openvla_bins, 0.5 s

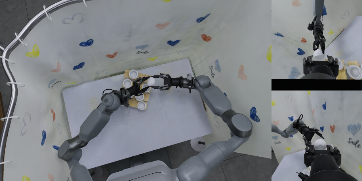R 92 -53 1334, -99 -2 13, 6 -94 33, 61. L 78 -50 1331, 76 -41 50, -1 77 64, 75. Camera 1587, 0 -19 -98

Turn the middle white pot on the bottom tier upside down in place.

144 128 126 163 161 80 143 112 145 117 153 82 156 216
